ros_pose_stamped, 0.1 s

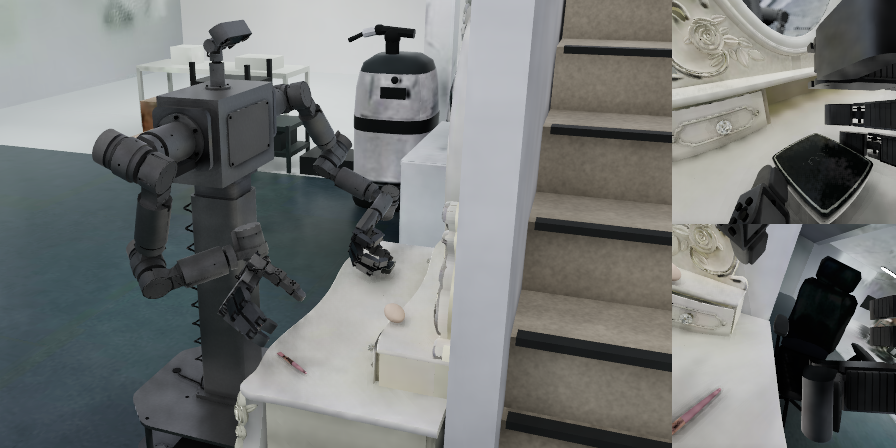R 364 -427 186, 94 1 -34, 9 95 29, 124, tips -61 -28 152, -103 -170 146, -78 -190 142, -6 -90 64. L 403 241 49, 83 -4 -55, 3 -99 12, 59, tips -57 75 134, -73 154 130, -39 153 127, -11 105 32. Camera 942 -1679 892, -32 88 -34, 94 34 0
right_pose: {position: {x: 0.3644, y: -0.4273, z: 0.1865}, orientation: {x: 0.122, y: 0.808, z: 0.094, w: 0.569}}
right_gripper: {position: 0.1240}
right_thumb: {thumb_x: -0.0605, thumb_y: -0.0284, thumb_z: 0.1519}
right_index: {index_x: -0.1029, index_y: -0.1696, index_z: 0.1460}
right_middle: {middle_x: -0.0785, middle_y: -0.1901, middle_z: 0.1423}
right_ring: {ring_x: -0.0056, ring_y: -0.0900, ring_z: 0.0637}
left_pose: {position: {x: 0.4032, y: 0.2407, z: 0.0485}, orientation: {x: 0.880, y: 0.045, z: 0.470, w: 0.047}}
left_gripper: {position: 0.0595}
left_thumb: {thumb_x: -0.0566, thumb_y: 0.0752, thumb_z: 0.1338}
left_index: {index_x: -0.0734, index_y: 0.1545, index_z: 0.1295}
left_middle: {middle_x: -0.0387, middle_y: 0.1531, middle_z: 0.1270}
left_ring: {ring_x: -0.0110, ring_y: 0.1047, ring_z: 0.0325}

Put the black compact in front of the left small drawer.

right_pose: {position: {x: 0.3644, y: -0.4271, z: 0.1863}, orientation: {x: 0.122, y: 0.808, z: 0.094, w: 0.568}}
right_middle: {middle_x: -0.0786, middle_y: -0.1902, middle_z: 0.1422}
left_pose: {position: {x: 0.4032, y: 0.2404, z: 0.0488}, orientation: {x: 0.880, y: 0.045, z: 0.470, w: 0.047}}
left_gripper: {position: 0.0573}
left_thumb: {thumb_x: -0.0569, thumb_y: 0.0745, thumb_z: 0.1343}
left_index: {index_x: -0.0732, index_y: 0.1540, index_z: 0.1295}
left_middle: {middle_x: -0.0386, middle_y: 0.1527, middle_z: 0.1269}
left_ring: {ring_x: -0.0111, ring_y: 0.1047, ring_z: 0.0323}
